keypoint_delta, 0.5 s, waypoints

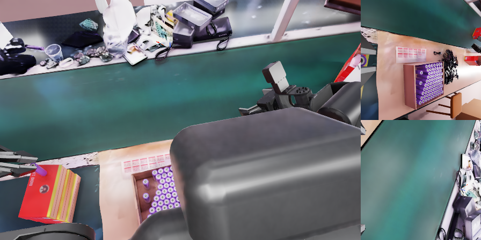R 227 700 464, -46 71 53, 76 1 65, 107. L -392 634 226, 78 62 13, 17 -1 -99, 18. Camera 852, 0 87 49, 100 0 0

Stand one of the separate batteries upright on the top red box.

R500500500 L497503500499500510501500496
